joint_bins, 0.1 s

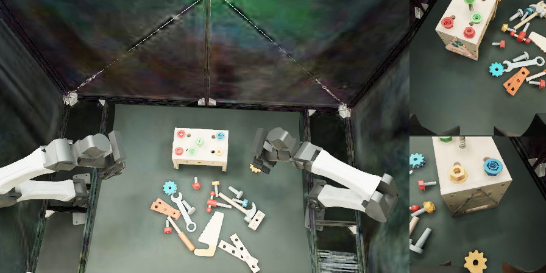R joints -25 61 45 -33 -9 -15, 144 -226 118, 25 63 -74, 95 -31 5, 74. L joints 10 55 71 -70 0 0, 65 274 224, 19 -55 -81, -94 -34 0, 48. Camera -274 -38 1347, 38 1 -93, 2 -100 0

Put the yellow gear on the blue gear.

127 124 122 131 128 128 255 128 128 128 128 128 128 168
